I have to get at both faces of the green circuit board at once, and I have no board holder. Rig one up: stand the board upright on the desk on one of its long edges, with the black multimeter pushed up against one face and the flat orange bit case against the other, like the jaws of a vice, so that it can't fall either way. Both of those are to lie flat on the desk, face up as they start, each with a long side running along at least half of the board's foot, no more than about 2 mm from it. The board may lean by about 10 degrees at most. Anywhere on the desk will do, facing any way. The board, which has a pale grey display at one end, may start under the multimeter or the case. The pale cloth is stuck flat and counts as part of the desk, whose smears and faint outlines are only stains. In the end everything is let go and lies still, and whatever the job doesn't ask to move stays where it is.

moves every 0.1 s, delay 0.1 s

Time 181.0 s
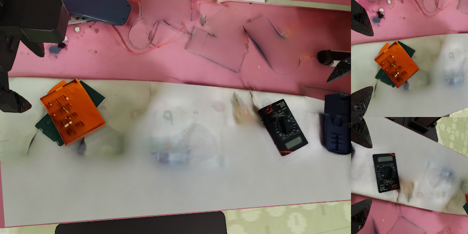C568 R618649316456588485465498593093e672589243 L474655313533594496489499401093e433592231

R495507498503482495500e499491519 L506511504502518507500
R498506498503481495500 L506511504502518507500e502493516
R497507498503481495500 L507510503502518506500e501492516
R495507499503482496500 L504510503503518507500
R495507498503482496500e496493517 L505511503503518507500
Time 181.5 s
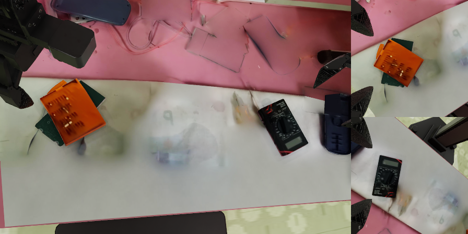C568 R616653314470593477435498576093e669588252 L476660315519598491458500409093e436591239

R495507498503482496500e498490517 L507510503503518506500
R498506498504481495500 L506510503504518505500
R497507498504481496500 L506510504505518505500e501494509
R495507498504482497500 L506510503505518505500e500493509
R496507499505482498500e497492513 L504510503505518506500
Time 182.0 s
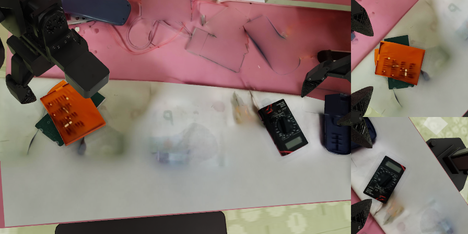C568 R614656313484596476414498551093e666587259 L480665317507600495431501428093e438591244

R495507499505481498500e499489513 L503509502504515505500
R499506499505482497500 L505507502503512503500
R496507498505482498500 L503504502502506501500
R495507498505481498500 L501502501
R495507498505481499500e497493510
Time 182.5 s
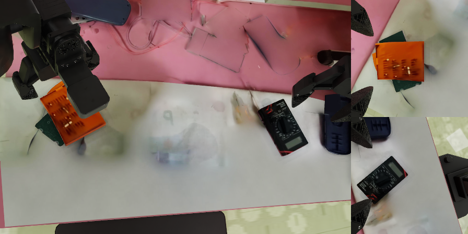C568 R612660312495598482402498519093e664586263 L481668318500600500418500443093e439590246

R495507498505482499500e498491510
R499506498505482499500
R496506498505481500500
R494507498505481501500 Le498495503
R494506498505483501500 Le498494503
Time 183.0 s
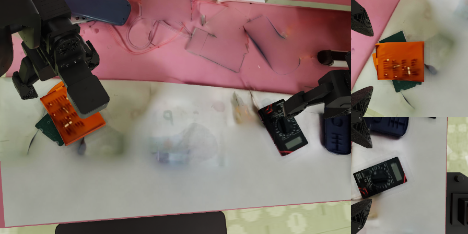C568 R610663311500599490401499486093e663584267 L481668318500600500418500443093e438590246

R496504499503490500500e500496503
R496503499503491501500e500496503
R499503499503489500500
R498504498503488500500
R496504499503488501500
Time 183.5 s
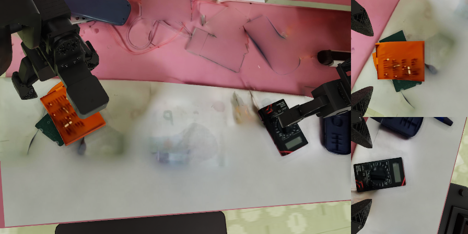C568 R608665311501600496406499465093e662584268 L481668318500600500418500443093e438589247

R495504498504488501500
R497502499502493501500
R497500499
hold
hold
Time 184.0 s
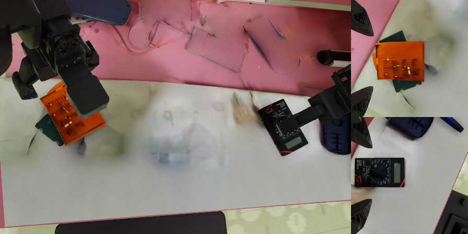C568 R607667310500600500412500453093e661586268 L481668318500600500418500443093e438589247

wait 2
R500505500 L500509500
R501510500 L500519500
R502516499 L501526497
R502518499 L502527495
R501519499 L505521491
